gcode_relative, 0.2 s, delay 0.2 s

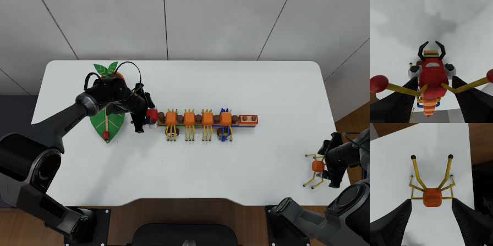R 157 -450 107, 2 0 -100, -96 28 -2, 69. L 333 103 119, 7 -39 -92, 100 4 5, 55. Camera -1 -1 854, 38 -1 -93, -2 -100 1

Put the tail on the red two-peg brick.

T1 G91 G1 X0.1 Y-0.2 Z-5.6 A0.0 B0.0 C0.0 S69.0
T2 G91 G1 X0.0 Y0.0 Z0.0 A0.0 B0.0 C0.0 S55.4
